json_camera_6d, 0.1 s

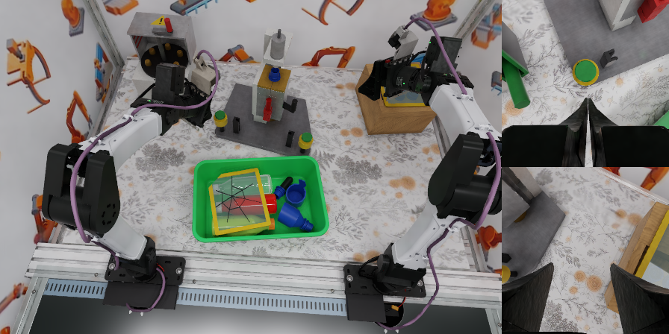R 339 -234 863, -49 -40 78, 86 -37 35, 67. L -120 -152 879, 50 -25 83, 78 54 -31, 0. Camera 850, 1 -47 -88
{"right": {"position": [0.339, -0.234, 0.863], "rotation": [-0.147, -0.840, -0.523, 0.859, -0.371, 0.354], "gripper": 0.067}, "left": {"position": [-0.120, -0.152, 0.879], "rotation": [0.375, -0.803, -0.463, 0.782, 0.542, -0.307], "gripper": 0.000}}

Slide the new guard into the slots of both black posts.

{"right": {"position": [0.379, -0.244, 0.885], "rotation": [-0.040, -0.904, -0.426, 0.938, -0.181, 0.295], "gripper": 0.072}, "left": {"position": [-0.117, -0.158, 0.879], "rotation": [0.373, -0.790, -0.487, 0.779, 0.552, -0.299], "gripper": 0.000}}
